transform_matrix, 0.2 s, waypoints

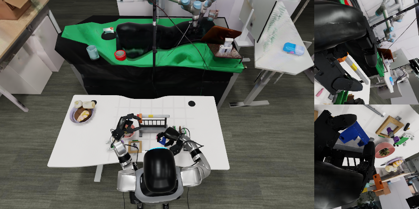R 259 -37 129, -15 57 -81, 49 75 44, 46, tips -10 56 129, 0 108 126, -44 50 62. L 301 85 317, -1 -99 -12, -85 7 -52, 37, tips -15 -64 127, -16 -112 126, -52 -47 58. Camera -146 11 1138, 57 -3 -82, -7 -100 -1
right matrix: -0.859 0.491 -0.148 0.259 0.333 0.753 0.568 -0.037 0.390 0.438 -0.810 0.129; gripper: 0.046; thumb: -0.010 0.056 0.129; index: 0.000 0.108 0.126; middle: -0.044 0.050 0.062
left matrix: -0.529 -0.849 -0.013 0.301 -0.097 0.075 -0.993 0.085 0.843 -0.523 -0.122 0.317; gripper: 0.037; thumb: -0.015 -0.064 0.127; index: -0.016 -0.112 0.126; middle: -0.052 -0.047 0.058

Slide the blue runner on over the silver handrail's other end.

right matrix: -0.850 0.500 -0.164 0.255 0.293 0.709 0.641 -0.034 0.437 0.497 -0.750 0.138; gripper: 0.000; thumb: -0.010 0.055 0.129
left matrix: -0.596 -0.803 -0.007 0.286 -0.107 0.089 -0.990 0.077 0.796 -0.589 -0.139 0.308; gripper: 0.035
